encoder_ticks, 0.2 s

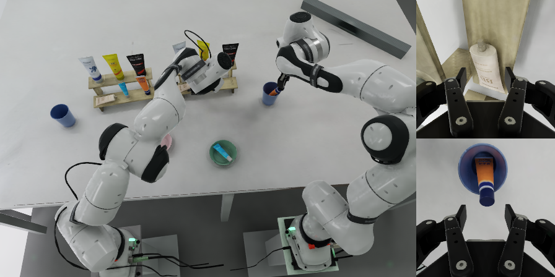R joints 117 -26 -103 -105 -30 107 -31, 586 -363 155, -4 -5 -100, 82 -58 0, 58. L joints -53 43 18 -71 24 113 35, 676 57 76, 35 44 -83, -91 -4 -41, 54. Camera -150 1 1143, 45 -1 -89, -7 -100 -2
3384,1748,875,850,1710,3265,1701,58,1441,2541,2257,1237,2326,3339,2450,54

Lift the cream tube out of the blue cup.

3402,1717,852,828,1682,3313,1692,58,1436,2538,2256,1244,2326,3325,2451,54
